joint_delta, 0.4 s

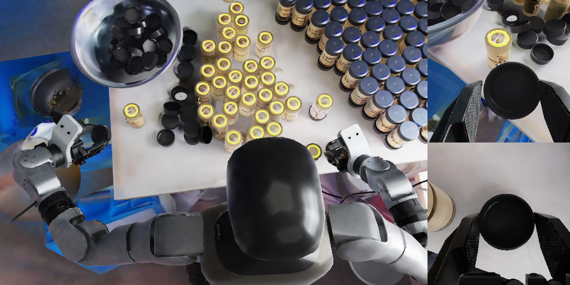R joints 17 -54 -3 -25 43 41 12, 209 -227 18, 57 26 -78, 39 -92 -2, 46. L joints -4 66 21 32 -26 3 -84, 248 328 123, 56 -60 -57, -72 -69 2, 46. Camera -40 78 949, 29 -1 -96, -5 -100 -1

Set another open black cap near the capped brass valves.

R508497500505493494504488 L500500500500500500500488
